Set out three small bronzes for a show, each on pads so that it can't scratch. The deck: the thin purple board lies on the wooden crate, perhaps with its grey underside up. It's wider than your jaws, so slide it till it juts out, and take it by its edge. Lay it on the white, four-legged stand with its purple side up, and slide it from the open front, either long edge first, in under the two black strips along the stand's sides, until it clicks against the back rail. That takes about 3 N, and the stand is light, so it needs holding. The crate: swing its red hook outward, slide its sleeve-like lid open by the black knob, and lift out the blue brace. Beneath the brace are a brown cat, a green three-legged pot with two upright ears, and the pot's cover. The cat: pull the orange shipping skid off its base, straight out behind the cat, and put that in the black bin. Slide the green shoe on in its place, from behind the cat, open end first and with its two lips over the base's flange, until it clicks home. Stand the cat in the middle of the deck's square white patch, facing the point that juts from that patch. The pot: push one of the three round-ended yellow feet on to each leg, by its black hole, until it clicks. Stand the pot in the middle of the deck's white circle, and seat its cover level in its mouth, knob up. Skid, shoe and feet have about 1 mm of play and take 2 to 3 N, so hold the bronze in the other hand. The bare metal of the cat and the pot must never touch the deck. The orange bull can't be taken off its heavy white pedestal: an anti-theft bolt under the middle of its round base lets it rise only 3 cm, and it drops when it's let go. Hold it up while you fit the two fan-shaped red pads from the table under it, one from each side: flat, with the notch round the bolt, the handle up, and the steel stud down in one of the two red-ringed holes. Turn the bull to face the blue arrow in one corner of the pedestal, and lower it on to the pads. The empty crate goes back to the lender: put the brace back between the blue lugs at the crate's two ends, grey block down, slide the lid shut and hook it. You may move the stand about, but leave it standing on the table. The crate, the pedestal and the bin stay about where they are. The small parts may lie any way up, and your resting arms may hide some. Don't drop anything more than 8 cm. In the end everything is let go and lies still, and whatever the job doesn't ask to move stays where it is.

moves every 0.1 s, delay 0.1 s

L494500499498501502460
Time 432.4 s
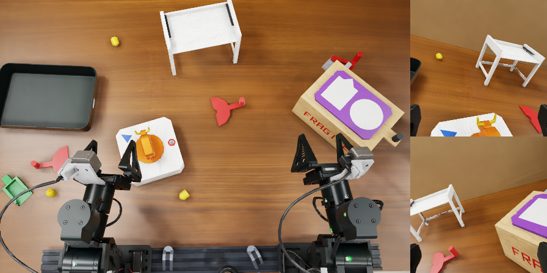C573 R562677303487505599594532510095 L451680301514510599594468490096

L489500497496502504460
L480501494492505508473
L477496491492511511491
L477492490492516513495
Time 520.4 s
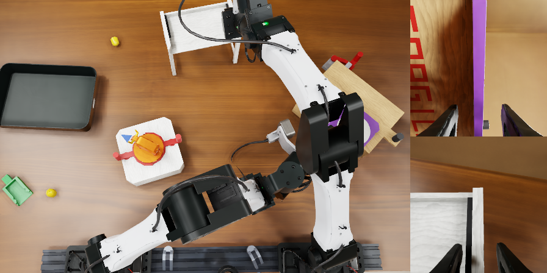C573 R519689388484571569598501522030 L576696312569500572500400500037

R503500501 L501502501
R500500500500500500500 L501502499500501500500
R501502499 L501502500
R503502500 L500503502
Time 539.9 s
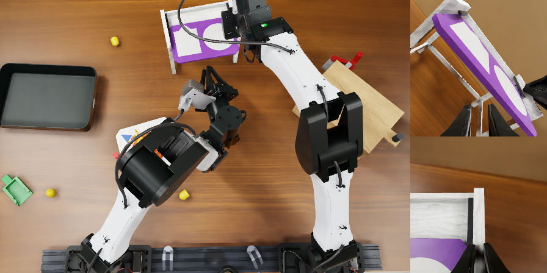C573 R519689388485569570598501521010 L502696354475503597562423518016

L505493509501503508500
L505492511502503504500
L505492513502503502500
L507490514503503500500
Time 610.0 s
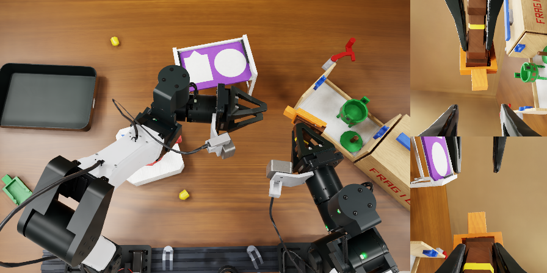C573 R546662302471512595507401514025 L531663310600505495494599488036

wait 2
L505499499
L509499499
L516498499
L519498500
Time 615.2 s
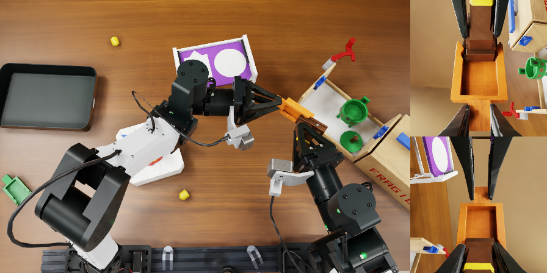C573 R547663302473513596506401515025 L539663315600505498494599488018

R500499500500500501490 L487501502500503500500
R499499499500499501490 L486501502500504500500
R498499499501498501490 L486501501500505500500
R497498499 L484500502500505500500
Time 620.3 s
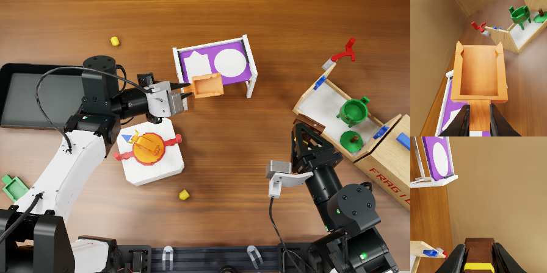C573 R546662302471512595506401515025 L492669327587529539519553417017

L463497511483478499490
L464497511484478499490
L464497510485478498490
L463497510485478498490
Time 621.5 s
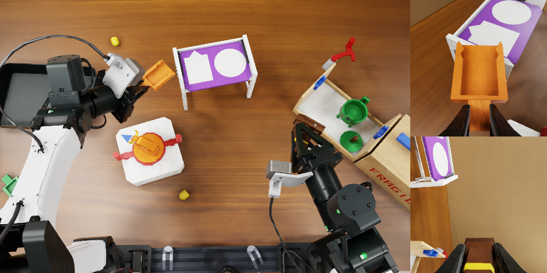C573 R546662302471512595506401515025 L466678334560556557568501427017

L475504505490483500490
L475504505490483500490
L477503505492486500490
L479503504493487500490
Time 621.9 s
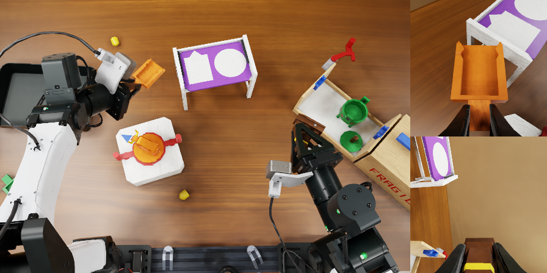C573 R546662302471512595506401515025 L461680335553561558577493437017

L480502503494488500490
L480502502494488500490
L480502503494488500490
L480502503494488499490
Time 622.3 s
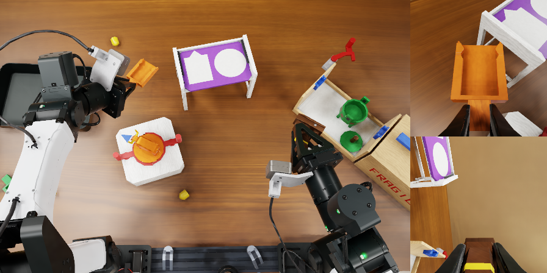C573 R546662302471512595506401515025 L458681335549564559582489444017

L484501502495490500490
L486500501497493501490
L489500501498495501490
L490500501499496501490
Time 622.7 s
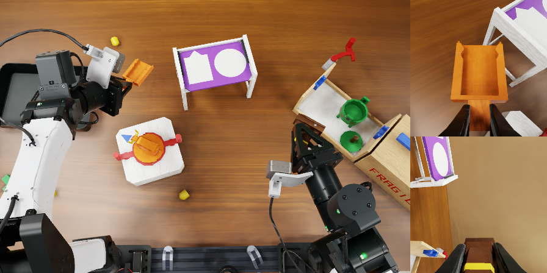C573 R546662302471512595506401515025 L456681336546566559585486450017

L490500500499496501490
L490500500499496501490
L492499500500497501490
L495498500
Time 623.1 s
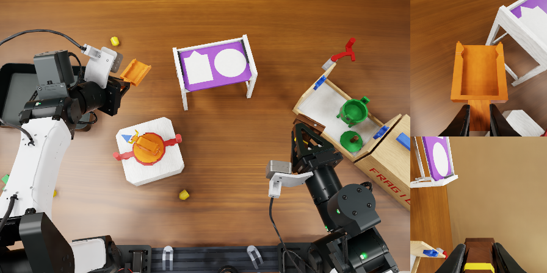C573 R546662302471512595506401515025 L454682336545567559586485452017

L497498500
L499498500
L500498500
L500498499
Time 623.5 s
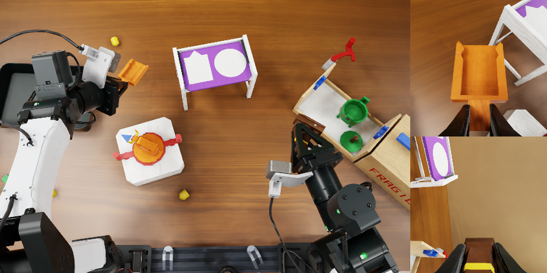C573 R546662302471512595506401515025 L453682336544567560587485453017

L500498499
L500498499
L501498499
L501498499
L501498499
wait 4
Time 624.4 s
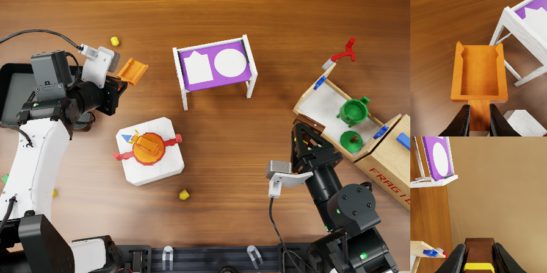C573 R546662302471512595506401515025 L453681336543567560587486453017

L492503501495493500490
L484506503491486499490
L477507506488480498490
L473507508488476498490
L472512508486475498490
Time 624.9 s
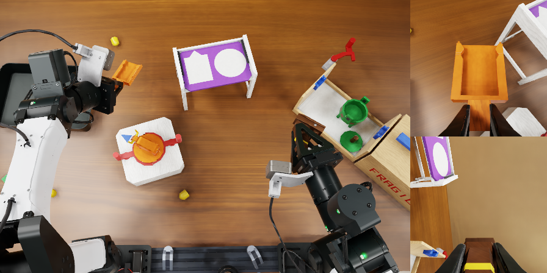C573 R546662302471512595506401515025 L450681336537571560592482464017

L471516508485474498490
L471516508486473498490
L470515508487472499490
L471515507487472499490
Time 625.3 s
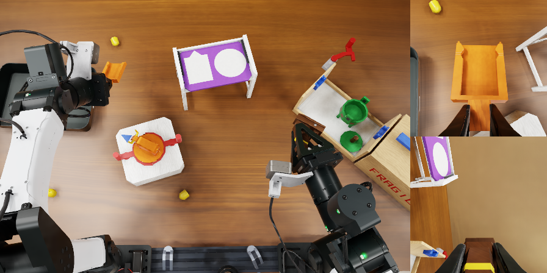C573 R546662302471512595506401515025 L443683337524578558597478490017

L471515507487472499490
L475516507488472499490
L480515507489473500490
L479516506489473501490
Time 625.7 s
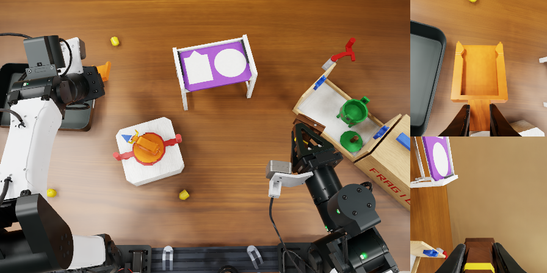C573 R546662302471512595506401515025 L436686339511584553596477517017

L478516506489472501490
L478516506490472502490
L479515506491472503490
L480515506491472503490
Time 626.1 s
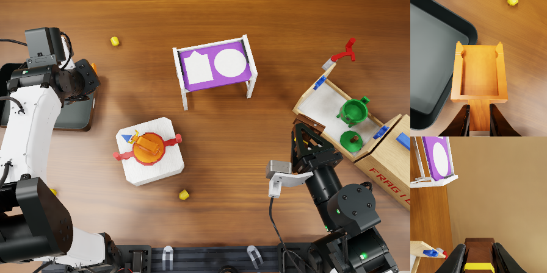C573 R546662302471512595506401515025 L429688340498589545588480544017

L480515506492472504490
L479516505493472505490
L479516504493472505490
L479515504493471506490
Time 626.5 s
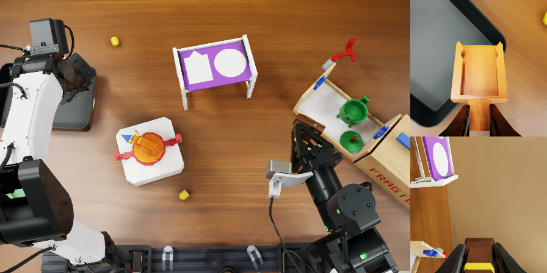C573 R546662302471512595506401515025 L423691341485592536573485567017

L479515505494471507490
L479515504495471508490
L478515503495471508490
L478515503495471509490
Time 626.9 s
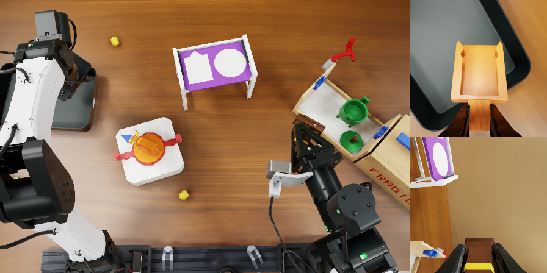C573 R546662302471512595506401515025 L417693342473593525553493585017

L478515504496472510490
L478516504497472512490
L479515503497472513490
L476518501498474513490
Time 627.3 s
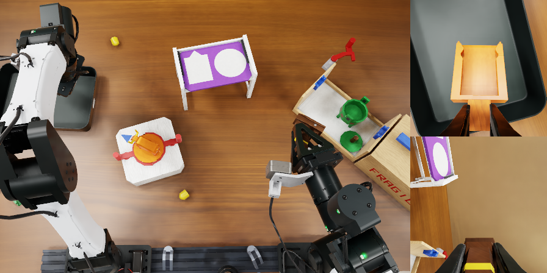C573 R546662302471512595506401515025 L411696343462592512528499596017

L473520499498475512490
L479526496497482510490
L486529495497488508490
L489529492496492506490
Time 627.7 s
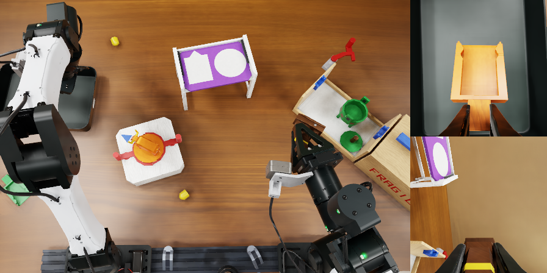C573 R546662302471512595506401515025 L406700344453588503508501600017

L491529490494494505490
L492529488493495504490
L493529490493497504490
L493527492494497504490
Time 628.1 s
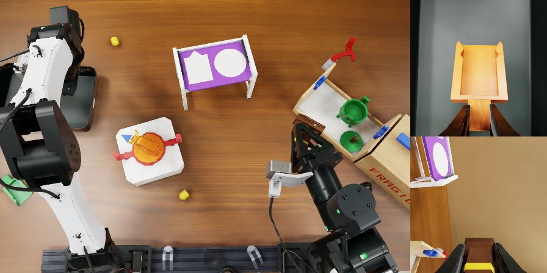C573 R546662302471512595506401515025 L405704344452588502503500600017

L493527493495498504490
L493527493495498504490
L494527492494498504490
L494525492494498503490
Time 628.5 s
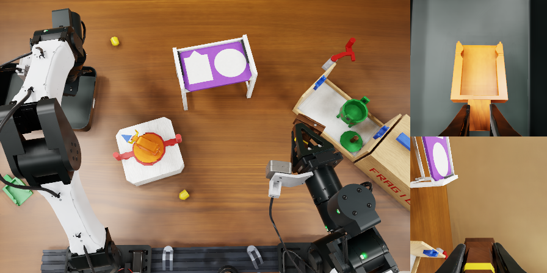C573 R546662302471512595506401515025 L405706345451587503503498600017

L494523491493498503490
L494521490493499503490
L494520490494499503490
L494519490494499503490
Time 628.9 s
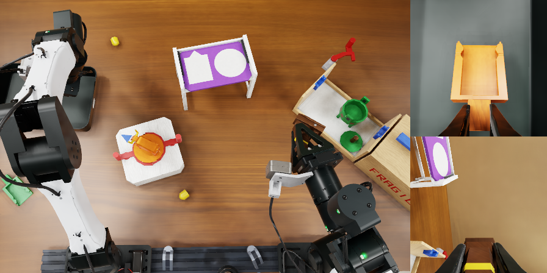C573 R546662302471512595506401515025 L405708345451587503502498600017

L495518489493499503490
L495517490493499503490
L496515491494499503490
L497510493496499502490
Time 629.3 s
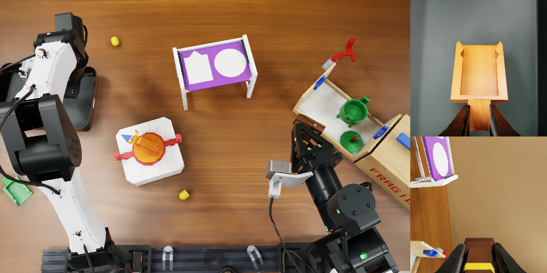C573 R546662302471512595506401515025 L404711344450586500502501600017

L498504496
hold
hold
hold
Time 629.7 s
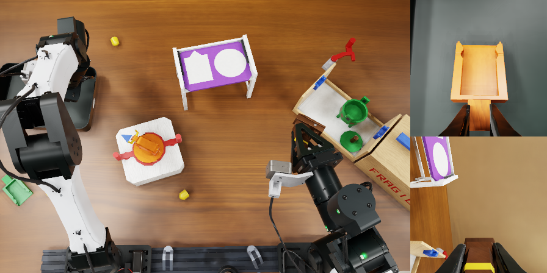C573 R546662302471512595506401515025 L404713343448586498502504600017

hold
L500500501500500500520
L500500501500500500520
L500500501500500500515
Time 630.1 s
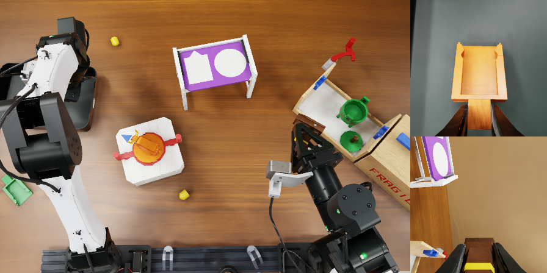C573 R546662302471512595506401515025 L403712343448585498501504600028

hold
hold
hold
L505487503502501500500
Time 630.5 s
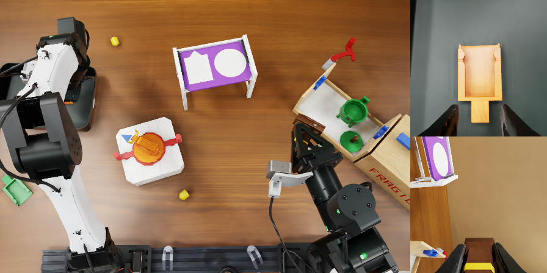C573 R546662302471512595506401515025 L403713343448585497501504600036

L510474506
L512466505
L510460506504500500500
L510467507504501500500
